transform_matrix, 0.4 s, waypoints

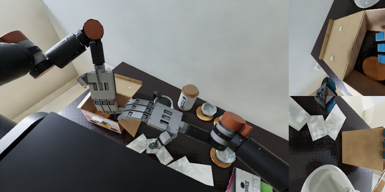R 348 124 93, -8 23 -97, -53 -84 -16, 142, tips -101 -34 149, -169 -206 122, -141 -227 118, -110 -244 117. L 464 403 154, 77 26 -58, -26 -70 -67, 139, tips -105 38 147, -154 201 130, -124 218 129, -92 229 130. Base. Head 24 52. Camera 124 25 682, 56 26 -79, 41 -91 0
right matrix: 0.846 -0.527 -0.082 0.348 -0.498 -0.835 0.233 0.124 -0.191 -0.156 -0.969 0.093; gripper: 0.142; thumb: -0.101 -0.034 0.149; index: -0.169 -0.206 0.122; middle: -0.141 -0.227 0.118; ring: -0.110 -0.244 0.117
left matrix: 0.580 -0.259 0.772 0.464 -0.664 -0.700 0.263 0.403 0.472 -0.666 -0.578 0.154; gripper: 0.139; thumb: -0.105 0.038 0.147; index: -0.154 0.201 0.130; middle: -0.124 0.218 0.129; ring: -0.092 0.229 0.130
base: 0.000 0.000 0.000
head: 0.418 0.906

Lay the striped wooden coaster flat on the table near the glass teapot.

right matrix: 0.846 -0.527 -0.083 0.348 -0.497 -0.836 0.234 0.124 -0.192 -0.156 -0.969 0.093; index: -0.168 -0.206 0.122; middle: -0.140 -0.226 0.119
left matrix: 0.363 -0.401 0.841 0.471 -0.798 -0.600 0.059 0.372 0.480 -0.693 -0.538 0.136; gripper: 0.142; thumb: -0.105 0.038 0.146; index: -0.154 0.200 0.130; middle: -0.124 0.217 0.129; ring: -0.091 0.229 0.130
head: 0.416 0.907
